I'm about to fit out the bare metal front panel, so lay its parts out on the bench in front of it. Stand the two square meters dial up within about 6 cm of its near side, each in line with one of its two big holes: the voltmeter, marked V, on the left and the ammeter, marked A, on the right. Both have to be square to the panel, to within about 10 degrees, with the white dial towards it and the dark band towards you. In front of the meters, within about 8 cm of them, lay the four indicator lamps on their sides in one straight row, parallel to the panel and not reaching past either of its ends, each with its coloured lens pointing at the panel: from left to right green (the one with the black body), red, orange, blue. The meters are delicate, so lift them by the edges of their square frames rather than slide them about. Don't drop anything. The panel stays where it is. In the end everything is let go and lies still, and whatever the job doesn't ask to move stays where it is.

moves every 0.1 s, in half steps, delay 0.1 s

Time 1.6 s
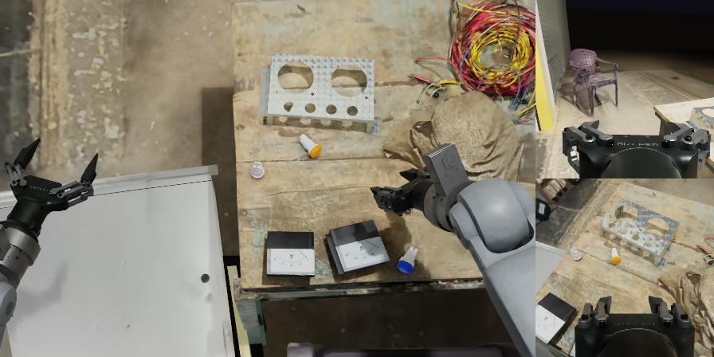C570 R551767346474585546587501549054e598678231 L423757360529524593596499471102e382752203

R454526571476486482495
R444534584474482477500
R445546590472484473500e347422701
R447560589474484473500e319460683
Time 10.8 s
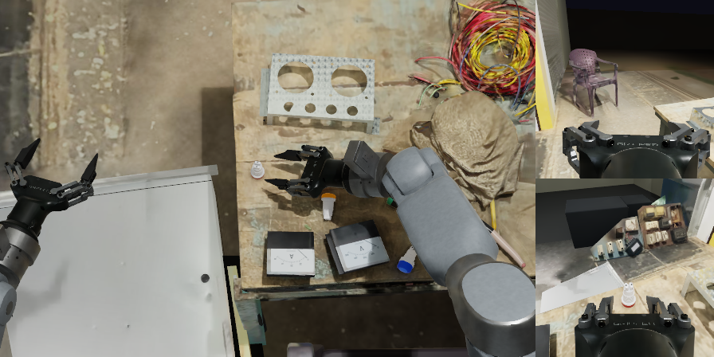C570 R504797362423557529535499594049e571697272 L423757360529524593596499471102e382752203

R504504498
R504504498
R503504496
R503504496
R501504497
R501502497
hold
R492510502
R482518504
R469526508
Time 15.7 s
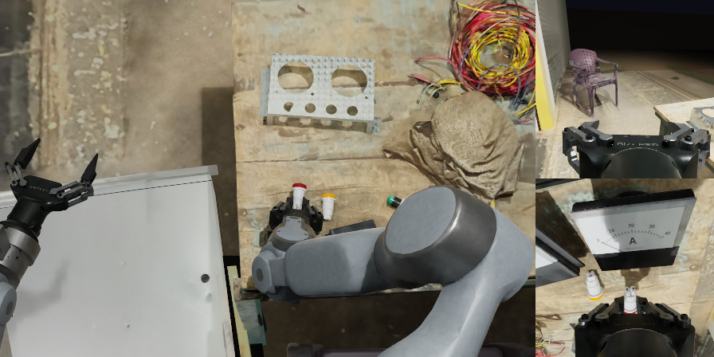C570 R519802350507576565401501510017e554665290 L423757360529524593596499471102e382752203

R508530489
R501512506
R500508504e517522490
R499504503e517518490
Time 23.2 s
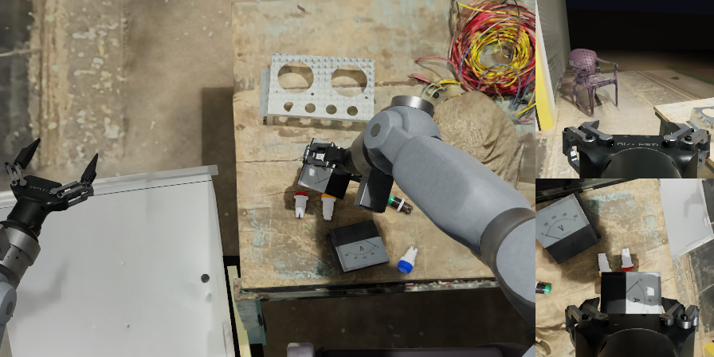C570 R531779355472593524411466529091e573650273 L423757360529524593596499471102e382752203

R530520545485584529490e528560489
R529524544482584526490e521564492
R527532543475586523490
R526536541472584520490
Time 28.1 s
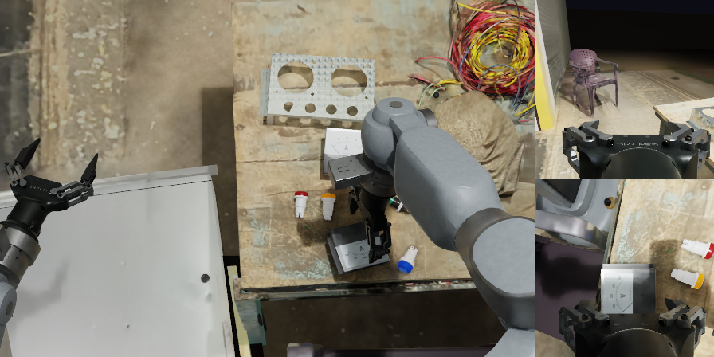C570 R545796325495596474475524594101e571669278 L423757360529524593596499471102e382752203

R499526489
R499512498500500500460
R500506500500500500460
R500502500500500500460
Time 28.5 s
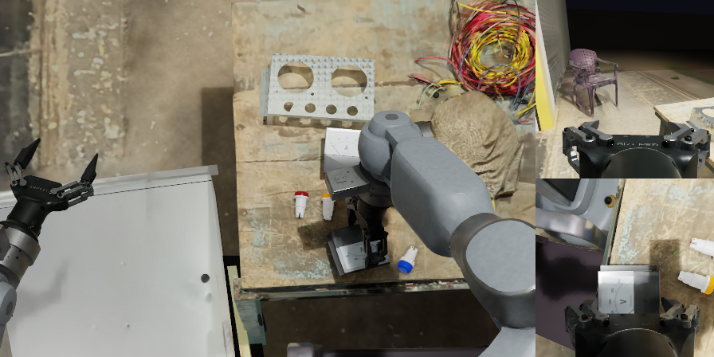C570 R545801323495596474475524594091e571672279 L423757360529524593596499471102e382752203

R500502500500500500460
R500502500500500500460
hold
R500494500
R499488503
R498474505
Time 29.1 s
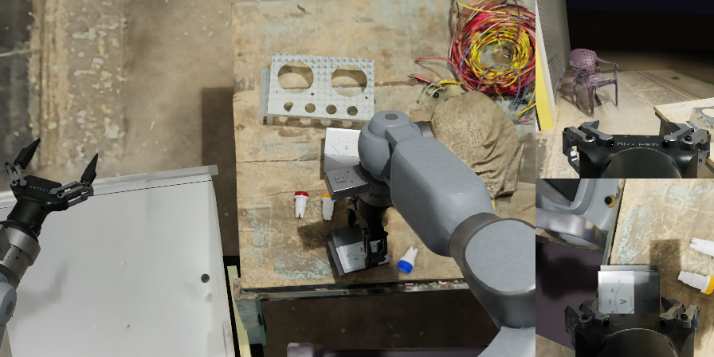C570 R545801323495596474475524594091e570672279 L423757360529524593596499471102e382752203

R498462510
R497460512
R494462512
R494476507
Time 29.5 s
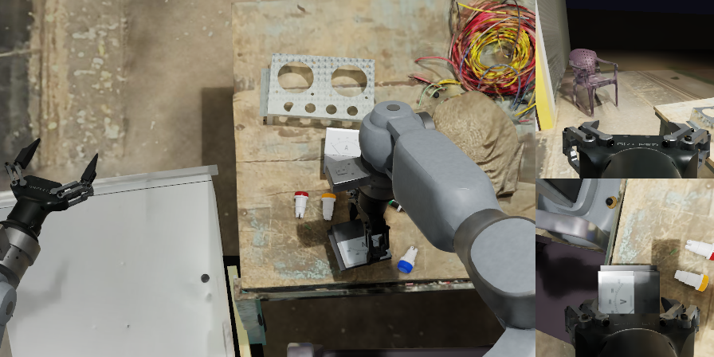C570 R545796324495596473475525594091e571669278 L423757360529524593596499471102e382752203

R497488504
R498494501
R498494501
R498494501
R499494503
R499494503
R499494503
R499494503
R499494503
R499496503
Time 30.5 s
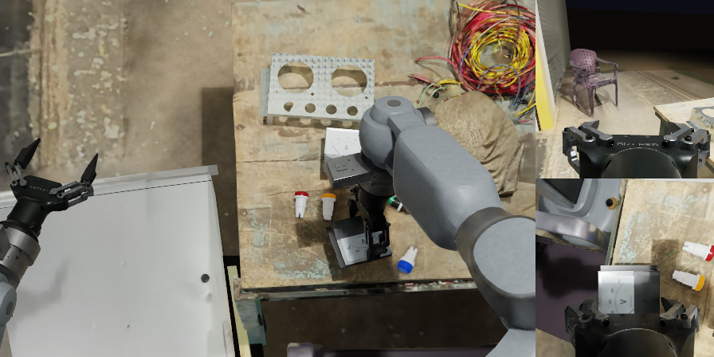C570 R545793325495596474475524594091e571668278 L423757360529524593596499471102e382752203

hold
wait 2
R494484507501496502490
R490468516503492501490
R477448540514462496490
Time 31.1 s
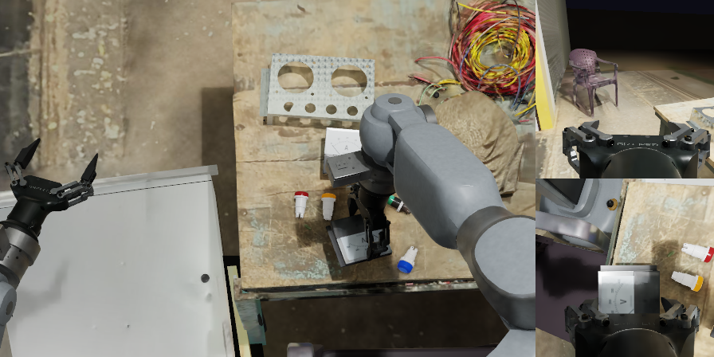C570 R544792325495596473474524593091e571667278 L423757360529524593596499471102e382752203

R464440555523434493490
R449448560524418491490
R457462554522410485490
R454476548516408482490e466480521
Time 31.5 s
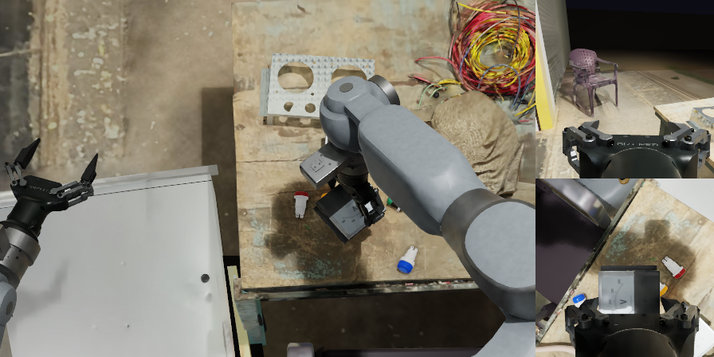C570 R539781338510599491433514573091e566657281 L423757360529524593596499471102e382752203

R458482546512410479490e468490522
R453492546506410480490
R455494546502408477490
R461498549499410474490
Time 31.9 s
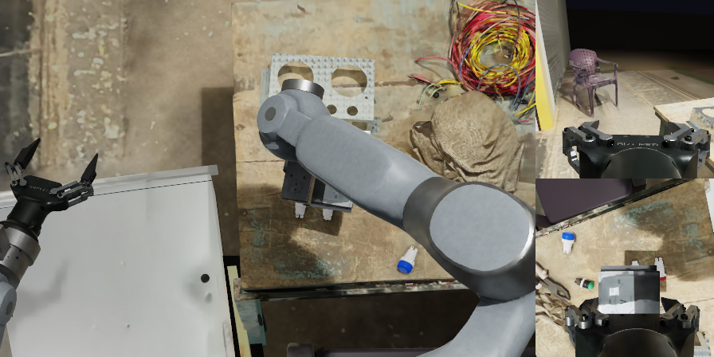C570 R531777350525596512404523516091e559654285 L423757360529524593596499471102e382752203

R463502544494412474490e460502523
R466508545490414478490e465504519
R467514542486416480490
R472518540483420482490
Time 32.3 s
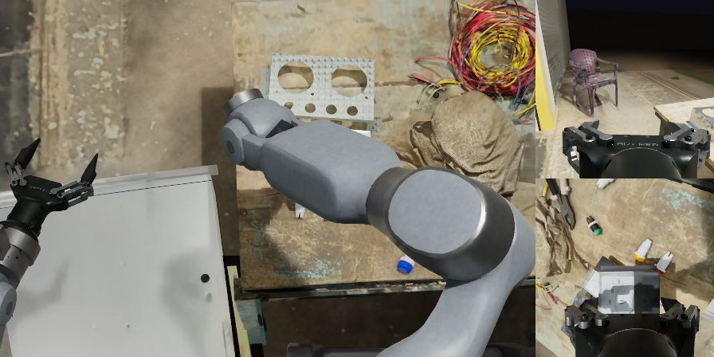C570 R523777361528592526420538453091e549652290 L423757360529524593596499471102e382752203

R479514541481422483490e416464520
R485522547481420487490
R482534546476418491490
R489558534480438494490
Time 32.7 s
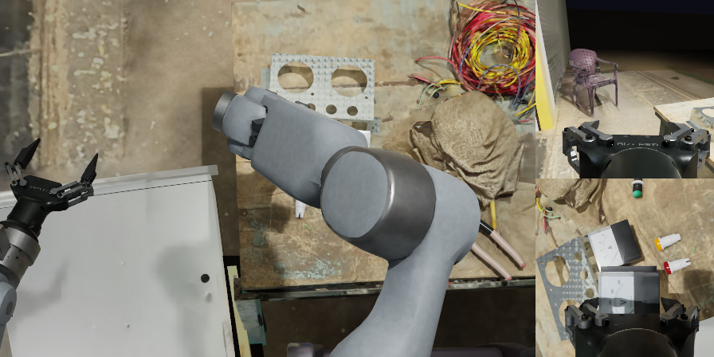C570 R515782370518594527468532411091e535648294 L423757360529524593596499471102e382752203

R498576528485458496490
R501576511490480498490e504578514
R505558506e523568507
R497540499
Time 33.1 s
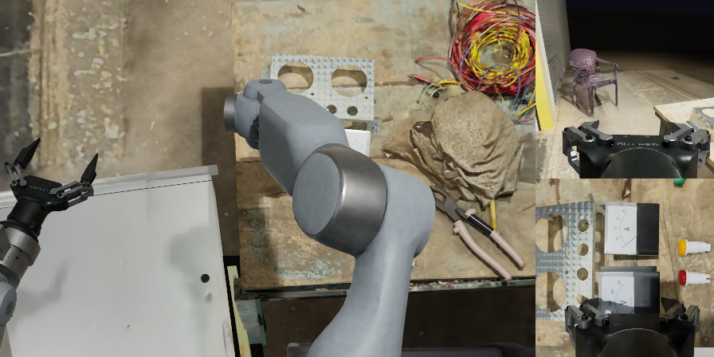C570 R514794374515596523494524403091e529658297 L423757360529524593596499471102e382752203

R498528496
R501516502
R499512503e519522498
R498506501e519518498
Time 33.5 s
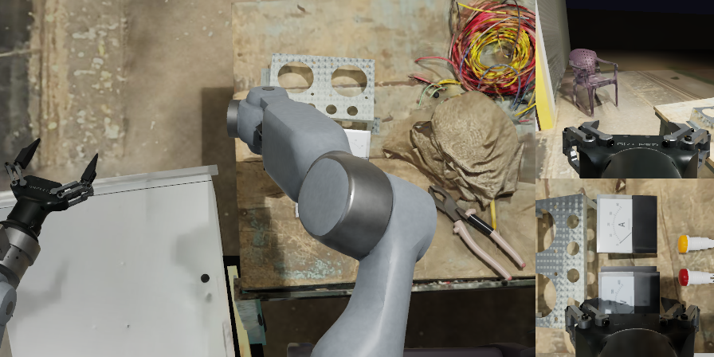C570 R514800374514596523492524403091e531664298 L423757360529524593596499471102e382752203

R497506495
R499502498500500500514
R501500497500500500511
R501500497500500500509
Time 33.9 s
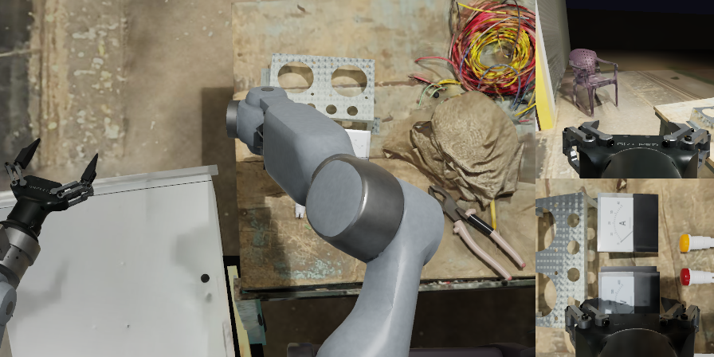C570 R514801375514596523492524403095e533666297 L423757360529524593596499471102e382752203

hold
R498502496
R498502496
R498502496
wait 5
R500488496
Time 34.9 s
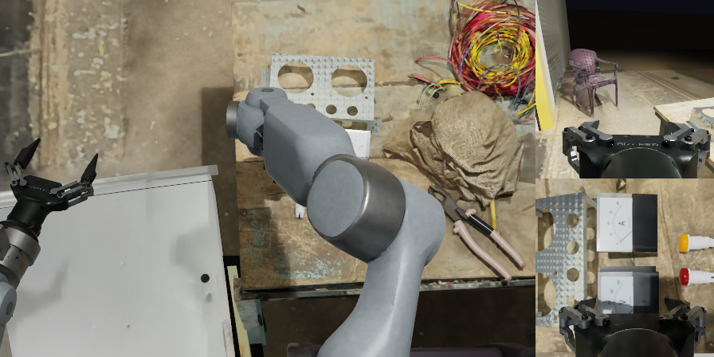C570 R514801374514596523492524403101e533665297 L423757360529524593596499471102e382752203

R499476494
R506464490
R513462485500502504500
R544472472496510515494e578478472
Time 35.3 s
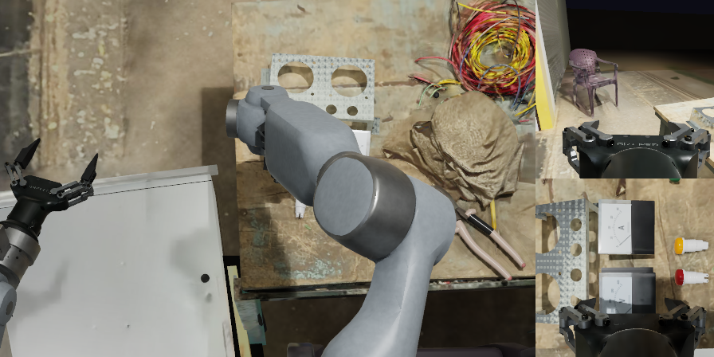C570 R514796372514596523492524403101e537662296 L423757360529524593596499471102e382752203

R573480463493516523494e605486459
R603490451491522528464
R608492449493522532467
R617500447494524534463
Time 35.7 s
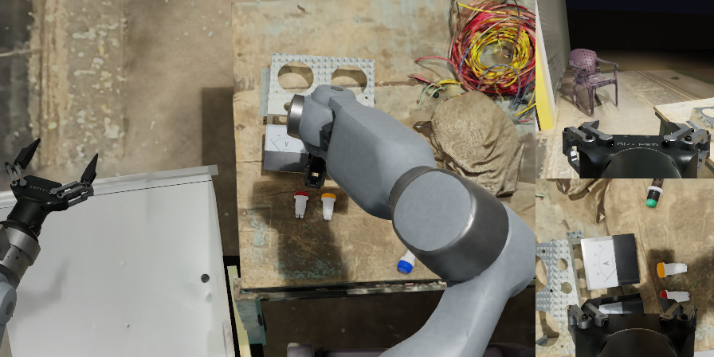C570 R527792366501598519480518404087e553658289 L423757360529524593596499471102e382752203

R618504446496524533480
R619510448498524532489
R619516448498524534500
R603522456499522527500
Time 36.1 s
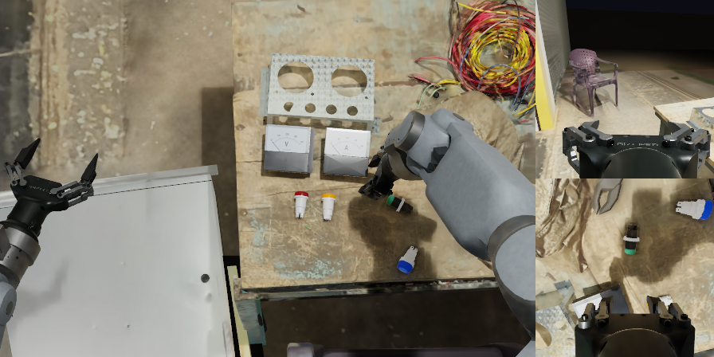C570 R551792355476595518460507409050e575661273 L423757360529524593596499471102e382752203

R590524466501520522500
R547524482502510513500
R529528491500506504500
R502516499e504520498
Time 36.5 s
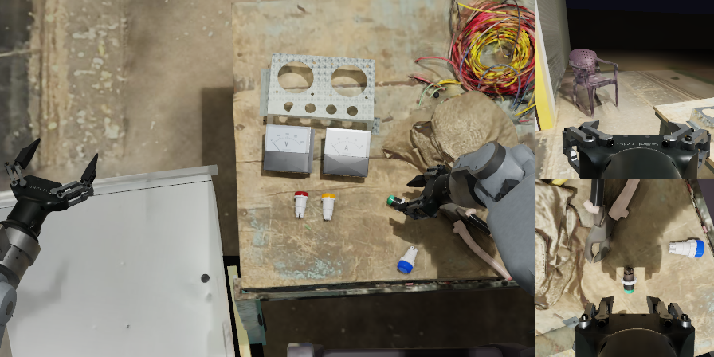C570 R566797349466592521450501414050e584667264 L423757360529524593596499471102e382752203

R504508498
hold
R504502498
hold
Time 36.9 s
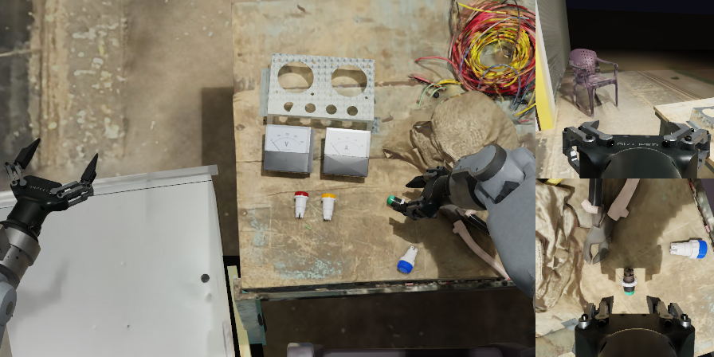C570 R566798349465591521449501414050e584670264 L423757360529524593596499471102e382752203

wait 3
R498512501500496500500
R497524504500494500500
R494536505500494500500
R492540506500494500500
R493534503
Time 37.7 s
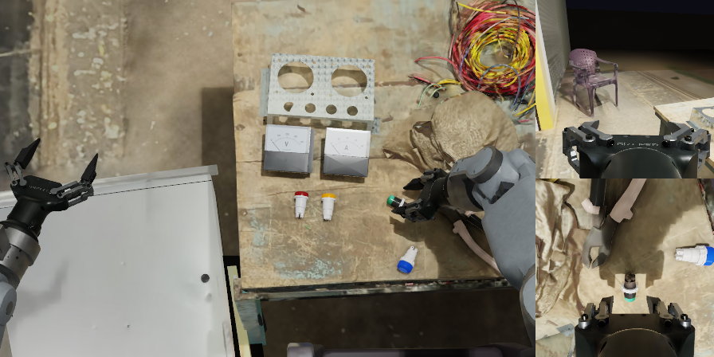C570 R566802349464591520452501412050e582672266 L423757360529524593596499471102e382752203

R495522504
R497510504500500500460
R497504504500500500460
R497502504500500500461
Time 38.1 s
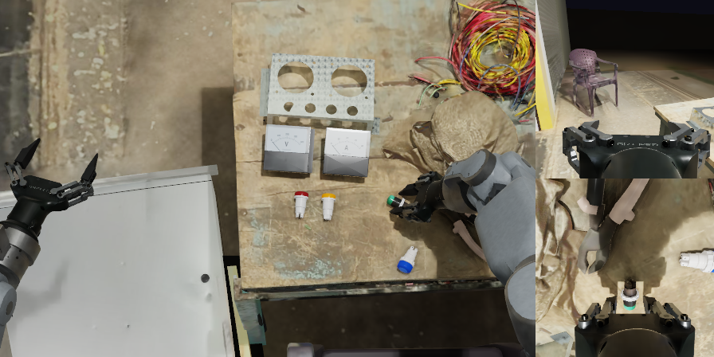C570 R565807349464591519453501412039e580676269 L423757360529524593596499471102e382752203

R496500502500500500480
R496500502500500500484
R496500502500500500484
R496488502500500500484
R496476502
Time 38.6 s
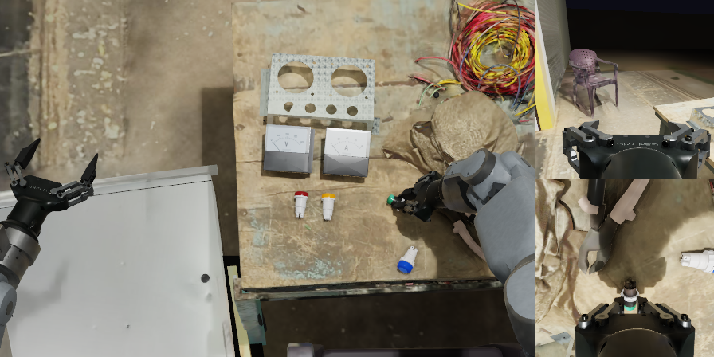C570 R565808350464591519453501412017e580677269 L423757360529524593596499471102e382752203

R498460501
R498452501
R498458501
R496468502
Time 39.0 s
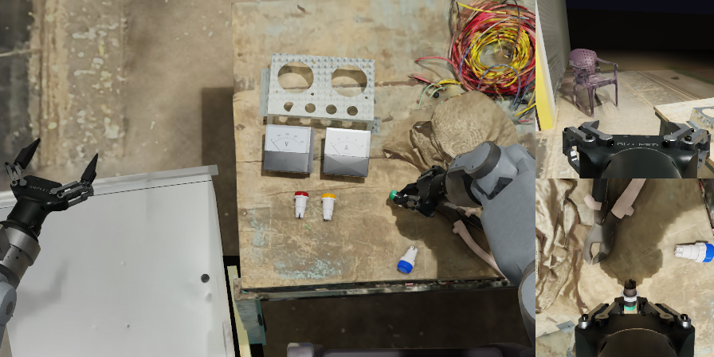C570 R565800350465591519453501412017e582672267 L423757360529524593596499471102e382752203

R498486496
R497494499
hold
hold
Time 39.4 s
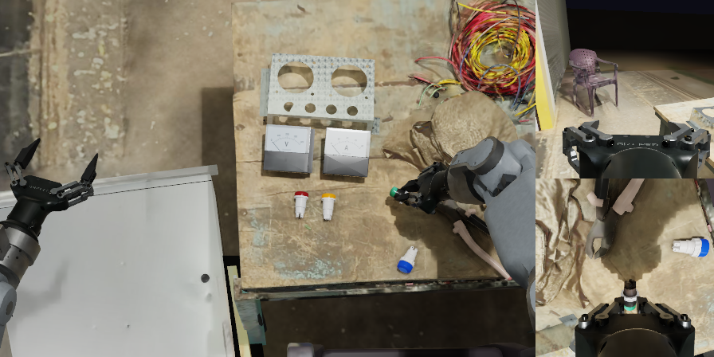C570 R565797350464591519453501412017e583669266 L423757360529524593596499471102e382752203

hold
R484490499500504500490
R469482499500508500490
R428476503501526502490
R398474504501544502490
R369480495500552504490
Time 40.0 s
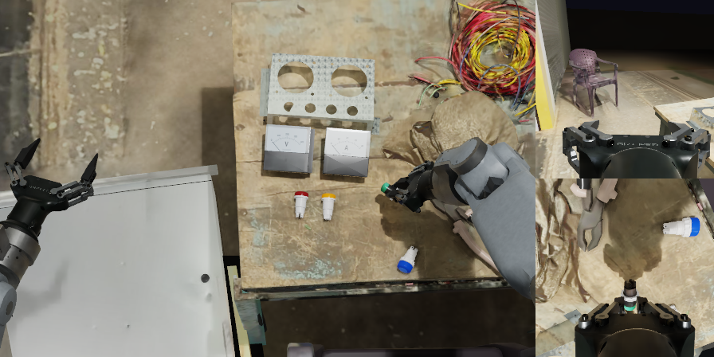C570 R558794351470592525439502421017e584666263 L423757360529524593596499471102e382752203

R367488494502556504490
R370500491499556503490
R373508489497556504490
R374514491499558503490e467564542
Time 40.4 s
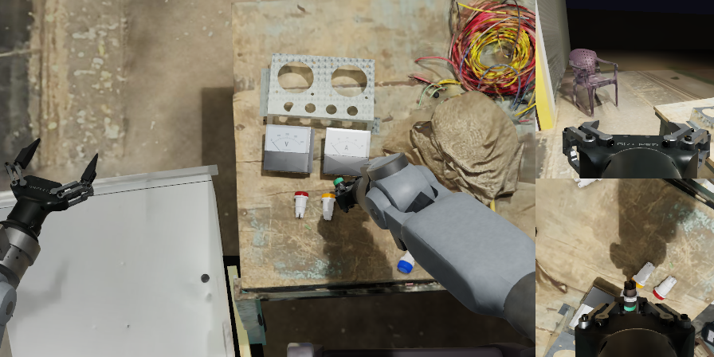C570 R535792352484591537410502456017e584669263 L423757360529524593596499471102e382752203

R373520494501562502490e450576557
R381536492499556503490
R393546493499550503490
R437548499498532501490
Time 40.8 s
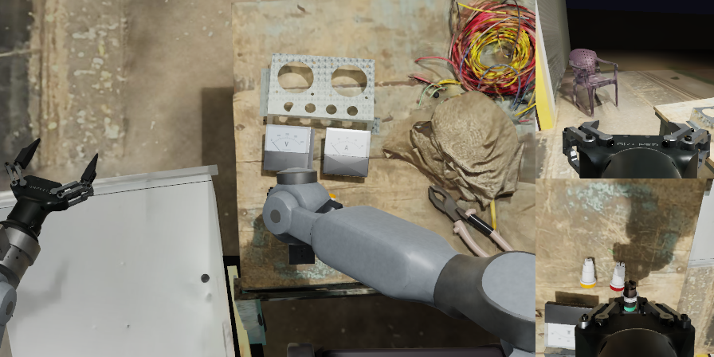C570 R513797351501591541400501500017e574682274 L423757360529524593596499471102e382752203

R466548498498514501490
R497536504502508499490e486534502
R497528499e495526498
R499518498
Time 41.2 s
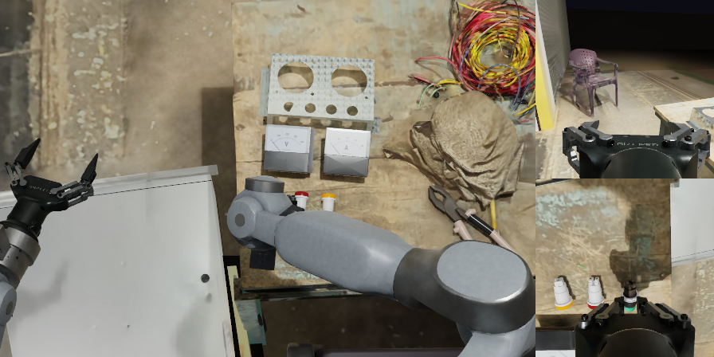C570 R507806350505591541401501510017e567690279 L423757360529524593596499471102e382752203

R500510500
R498504501
hold
R500502500500500500527
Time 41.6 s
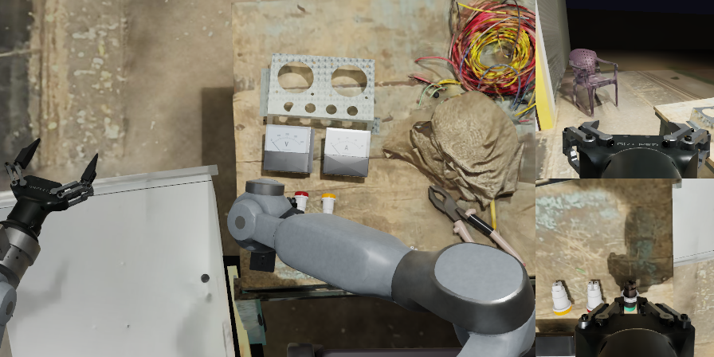C570 R507807350505591541401501511017e566692279 L423757360529524593596499471102e382752203

R500500500500500500527
R500500500500500500522
R500500500500500500506
hold
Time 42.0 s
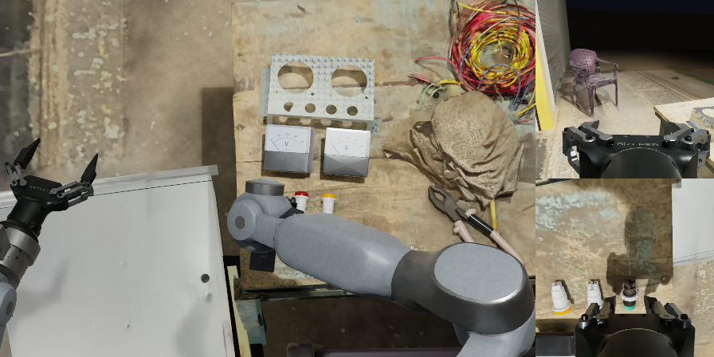C570 R507807350505591541401501511042e566691279 L423757360529524593596499471102e382752203

hold
R500488500
R500476500
R504464500498502501500
R509460496
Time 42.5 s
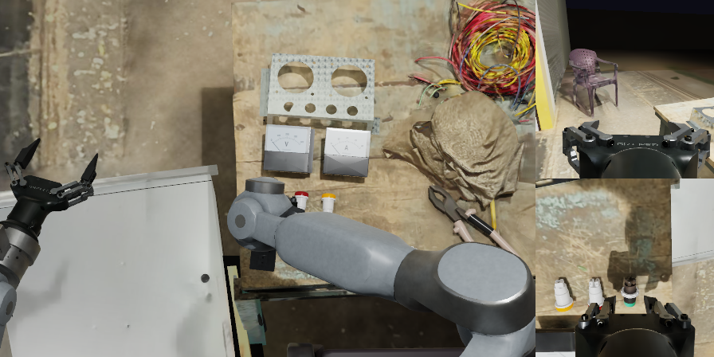C570 R507804350505591540401501511042e568690278 L423757360529524593596499471102e382752203

R539462484492508502500
R564470467484512503500
R595472462479518503500
R606476452478520504500
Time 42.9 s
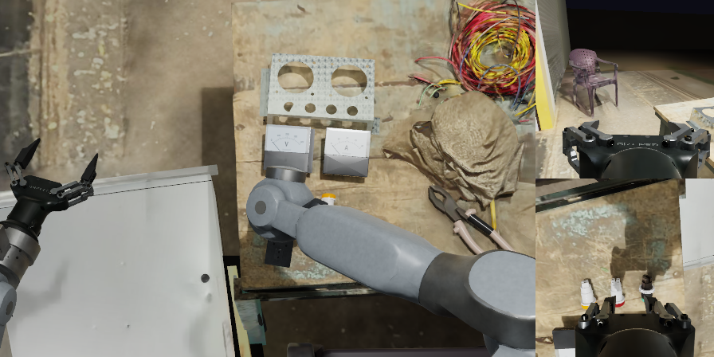C570 R516798344506595531401500517042e574685273 L423757360529524593596499471102e382752203

R610480452478522506507e557492433
R611484450477522507507e552498433
R610490448476522509505
R614492451477522508500
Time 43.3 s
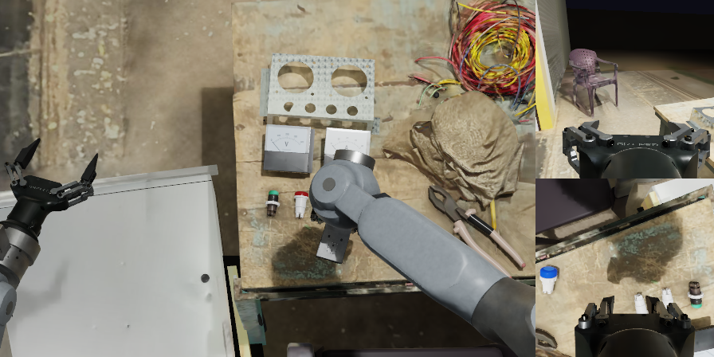C570 R535795334505599515404500529047e584682263 L423757360529524593596499471102e382752203

R615494452477522508500
R615498452477522508500
R600506459481520507500
R583512465486516504500
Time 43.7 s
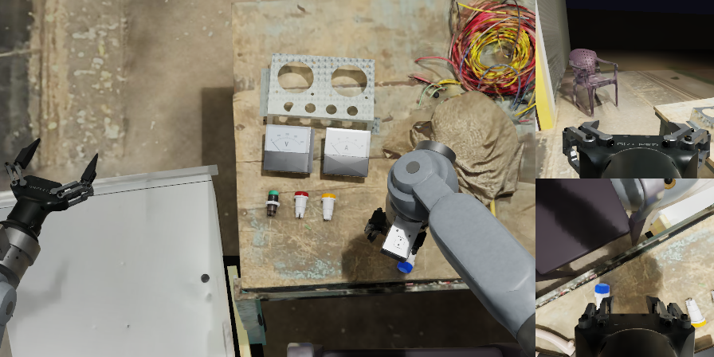C570 R559794322497600496410499544048e591680252 L423757360529524593596499471102e382752203

R547518478493508503500
R524524486495506503500
R507516492
R501506497
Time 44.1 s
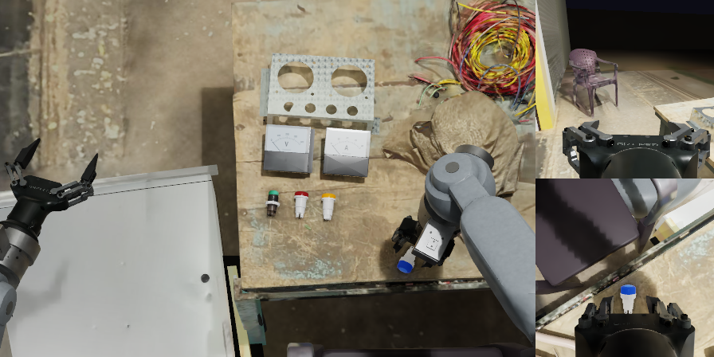C570 R568797318495599491413500549048e592680249 L423757360529524593596499471102e382752203

hold
hold
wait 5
R501514497
R500524496
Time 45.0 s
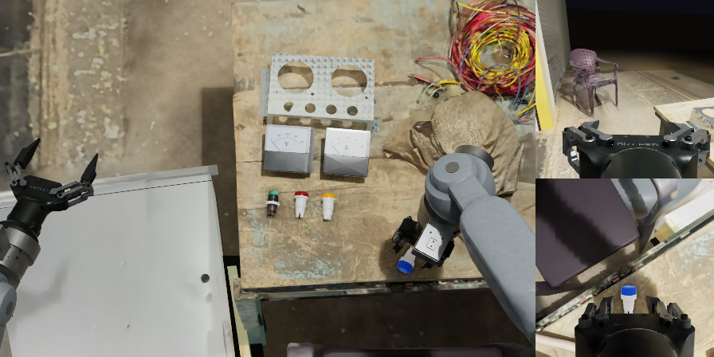C570 R568798318494599490413500550048e592680250 L423757360529524593596499471102e382752203

R499536494
R499542494
R499534494
R500522496
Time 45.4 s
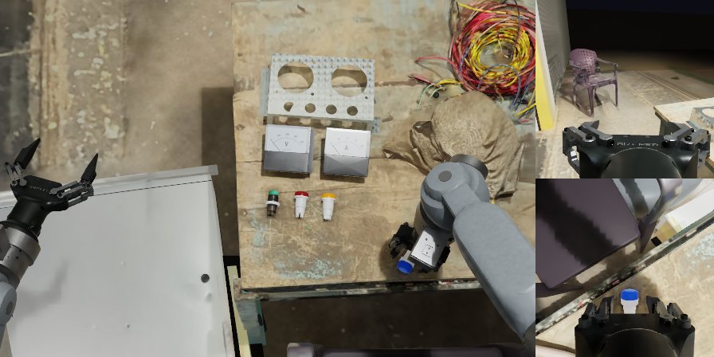C570 R568805317494599490413500550048e591683251 L423757360529524593596499471102e382752203

R498510501502500499460
R500506500502500499460
R497502499500498500462e497488508
R499500498500498500475e497488508
